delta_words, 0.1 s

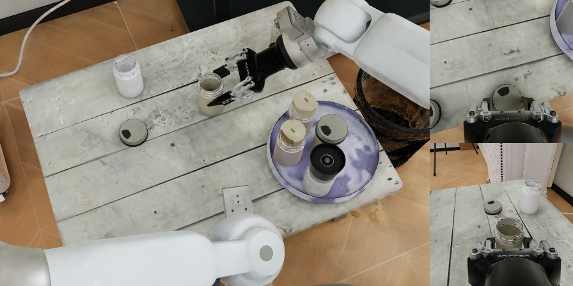R -11 898 575, -81 58 -12, -14 0 99, 50. L 28 937 280, -5 94 34, 99 1 13, 56. Camera 1265, 0 89 46, 100 0 0

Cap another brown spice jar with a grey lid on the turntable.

R up 2 tipaway 0 close 41 L up 1 away 1 tipaway 0 close 41
